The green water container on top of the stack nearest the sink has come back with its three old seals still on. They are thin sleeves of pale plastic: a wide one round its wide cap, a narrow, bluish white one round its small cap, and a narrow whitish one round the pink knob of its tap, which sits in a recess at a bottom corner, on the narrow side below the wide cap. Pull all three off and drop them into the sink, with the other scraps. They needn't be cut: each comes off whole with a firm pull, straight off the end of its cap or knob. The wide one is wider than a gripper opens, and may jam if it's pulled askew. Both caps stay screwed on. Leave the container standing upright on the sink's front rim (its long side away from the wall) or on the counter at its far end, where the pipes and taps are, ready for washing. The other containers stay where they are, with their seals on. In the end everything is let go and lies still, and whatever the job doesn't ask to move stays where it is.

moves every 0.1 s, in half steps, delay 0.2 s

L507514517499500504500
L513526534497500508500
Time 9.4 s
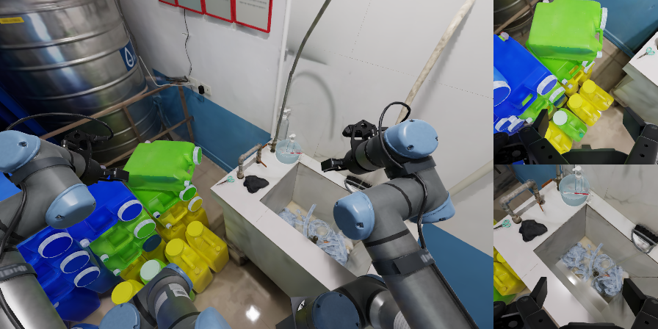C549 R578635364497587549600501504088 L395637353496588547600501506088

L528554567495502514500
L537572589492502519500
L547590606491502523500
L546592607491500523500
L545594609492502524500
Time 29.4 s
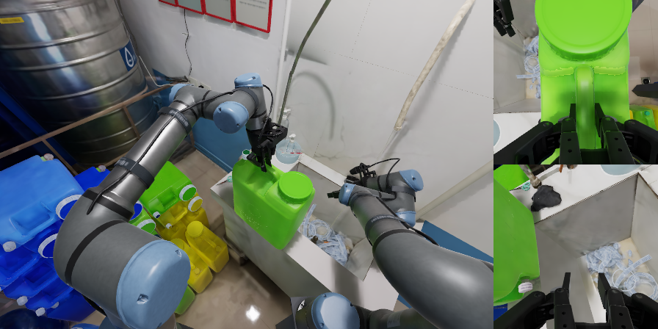C549 R595702377442573535577536552041 L521646374524595482432503427024

R445576411523488534500
R445570423519490528500
R445554443512494518500
R445546453507496510500
R441538465
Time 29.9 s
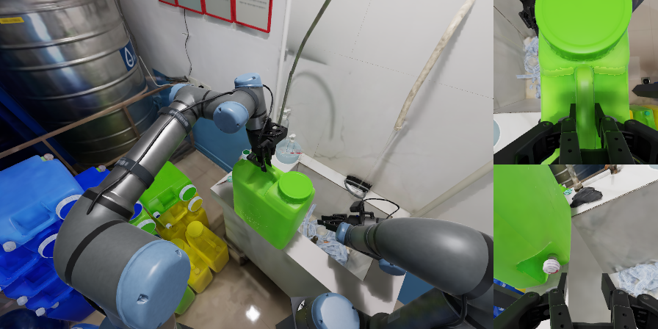C549 R582719357423549540562544566043 L521646374524595482432503427024

R439538468500498503500
R444532475
R452526481
R473514490
R489508495
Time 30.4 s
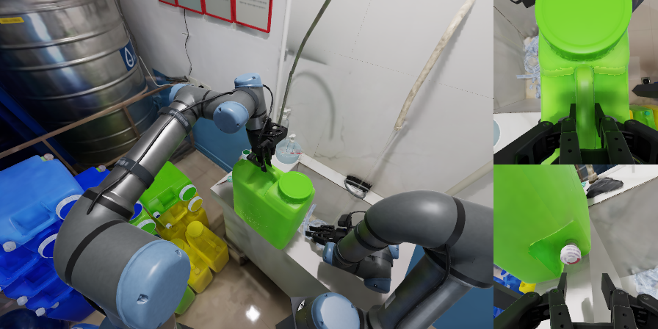C549 R570727350421547540560544567043 L521646374524595482432503427024

hold
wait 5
R487500508 L500504500
R472498515 L500504500
R459498520 L500504500
R459498520 L500504500
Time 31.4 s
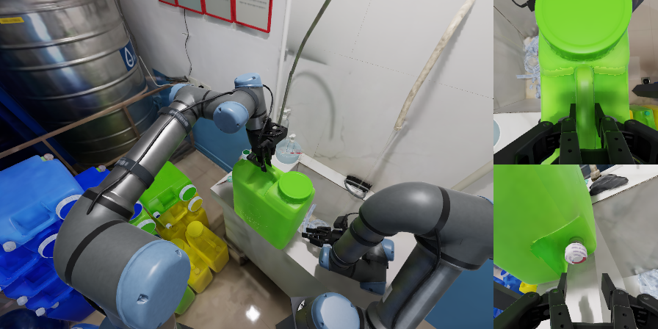C549 R566727351421547540560544567043 L521646374524595482432503427024

R464500519 L500504500
R472502519 L500504500
R477502518 L500504500
R479500519 L500504500
R487500511500500500492 L500504500
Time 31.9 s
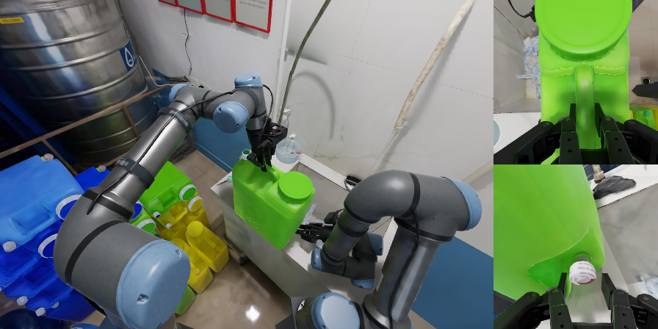C549 R559727355421547540560544567043 L521646374524595482432503427024

R492500504500500500492 L500504500
R498500499500500500460 L500504500
R498500499500500500463 L500504500
R501500498500500500464 L500504500
R500500500500500500464 L501504498
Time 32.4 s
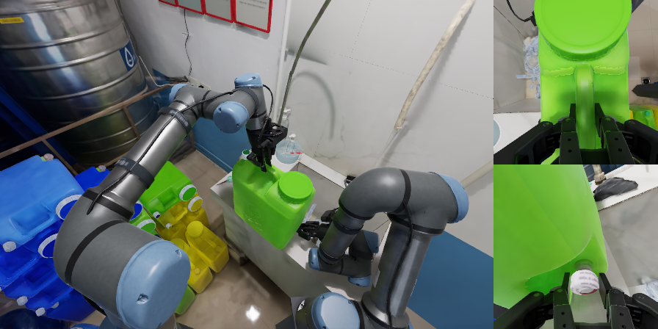C549 R557727356421547540560544567036 L521646374524595482432503427024

L500504500
L500504500
L500504500
L500504500
L500504500
L500504500
R506500492 L500504500
R512500487 L500504500
R521500481 L500504500
R523498482 L498504499
R541494478 L498504499
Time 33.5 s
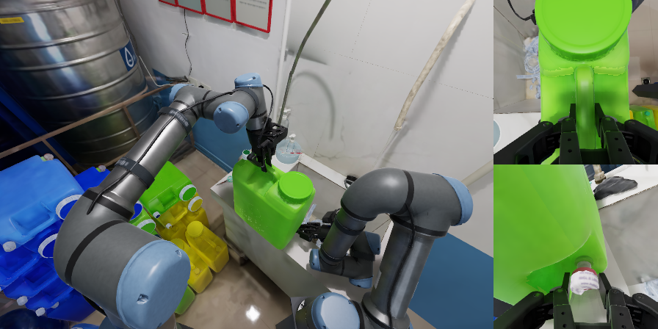C549 R559727354421547540560544567036 L521646374524595482432503427024

R555490475502500497490 L498504499
R570482519512494484490 L500504500
R575480564520488472490 L500504500
R580476602526484464490 L500504500
R576478604524486463490
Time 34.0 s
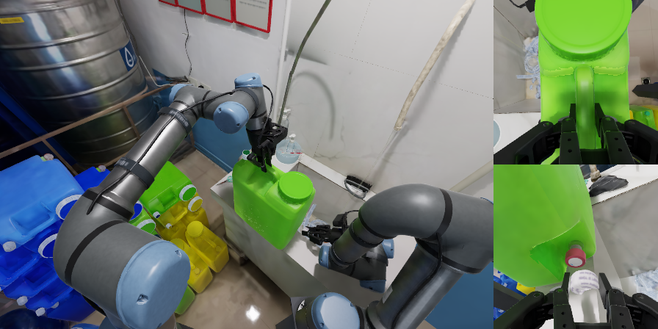C549 R572725356424552540561535571036 L521646374524595482432503427024

R573478604524486463490 L500504500
R569480599523486465490 L500504500
R554482576517488473490 L500504500
R539486555511492481490 L500504500
R518492526506496492490 L500504500
